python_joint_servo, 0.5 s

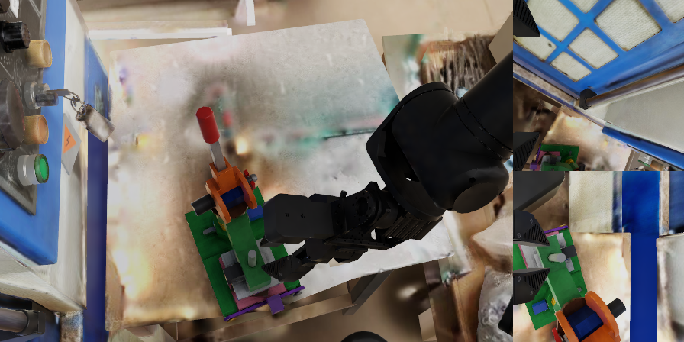R joints 22 -132 -5 -154 -111 9 -21, 307 -137 162, 34 36 -87, 75 -66 2, 28. L joints 136 39 -172 -118 -164 69 48, 265 234 528, 54 -9 -84, -16 -99 0, 108. Camera 169 35 1039, 26 -26 -93, -71 -71 0
right.servo_j([0.384, -2.297, -0.091, -2.681, -1.932, 0.152, -0.362])
right.gripper.move(0.028)
left.servo_j([2.376, 0.675, -2.997, -2.066, -2.861, 1.204, 0.838])
left.gripper.move(0.108)

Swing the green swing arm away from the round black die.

right.servo_j([0.475, -2.333, -0.194, -2.637, -1.976, 0.135, -0.382])
